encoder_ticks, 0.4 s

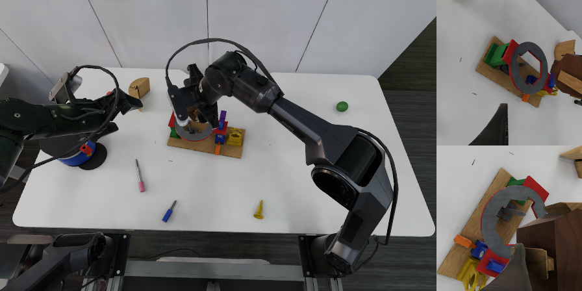R joints 47 115 -108 -3 60 -69, 358 57 265, 32 33 -89, 82 37 43, 65. L joints 3 63 -52 -35 51 -9, 289 223 316, 56 -40 -73, 26 -75 61, 95. Camera -12 3 765, 44 -2 -90, 0 -100 2
2580,3351,815,2009,2733,1260,65,2083,2763,1459,1655,2628,1943,95

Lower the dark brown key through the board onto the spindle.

2525,3457,693,2137,2803,1375,24,2083,2763,1459,1655,2628,1943,95
